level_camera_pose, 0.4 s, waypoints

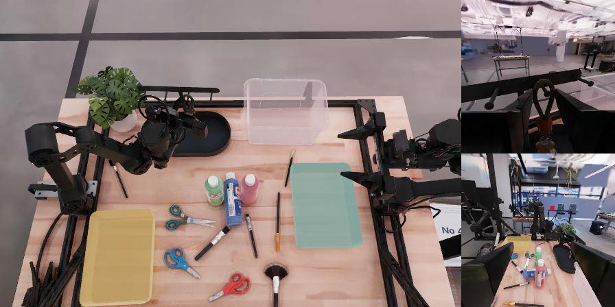R 231 659 302, -100 4 4, 4 -4 100, 80. L -140 841 559, 34 1 94, 94 1 -34, 32. Camera 1023, -1 91 42, 100 1 0
R558665325400504504504496600080 L465710390534501594594501466032

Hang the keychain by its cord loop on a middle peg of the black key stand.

L465711390534501594594501466048
